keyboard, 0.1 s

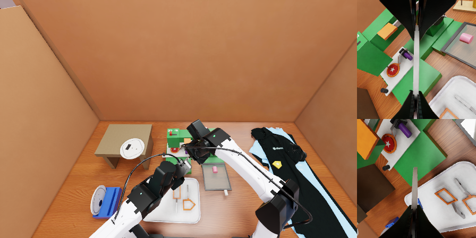R 43 624 364, -30 92 27, 64 40 -65, 5. L -21 628 304, 39 57 73, 64 40 -65, 5. Camera 863, -2 71 70, 100 3 0

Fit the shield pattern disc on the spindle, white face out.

R> r1 x5 L> a1 f2 x5
